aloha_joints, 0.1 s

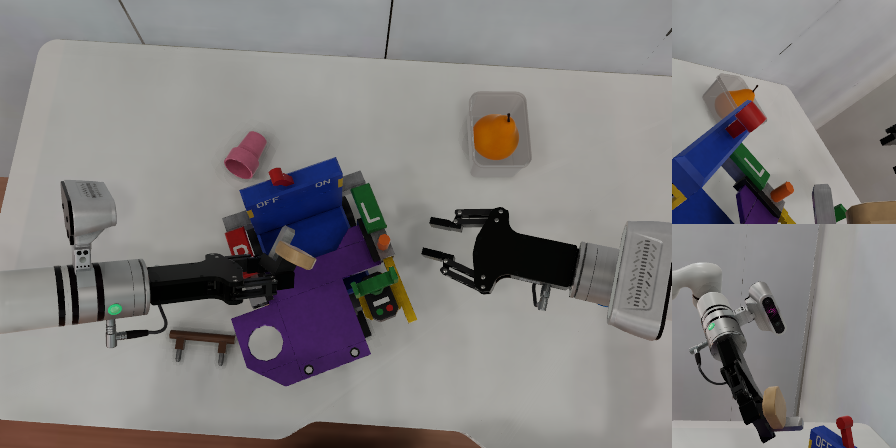R joints 12 96 -89 -79 -66 -74 86, 348 -89 268, 27 93 -24, 96 -25 13, 29. L joints -9 -88 98 87 68 68 -152, 318 94 230, 22 -88 -41, -52 -46 72, 46. Camera 160 18 920, 30 1 -95, 2 -100 0
[-0.162, -1.541, 1.713, 1.524, 1.191, 1.182, -2.658, 0.76, 0.205, 1.678, -1.551, -1.370, -1.146, -1.300, 1.494, 0.47]

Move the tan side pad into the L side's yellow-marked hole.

[-0.232, -1.726, 1.731, 1.351, 1.141, 1.179, -2.710, 0.02, 0.128, 1.844, -1.540, -1.323, -1.074, -1.308, 1.354, 0.46]
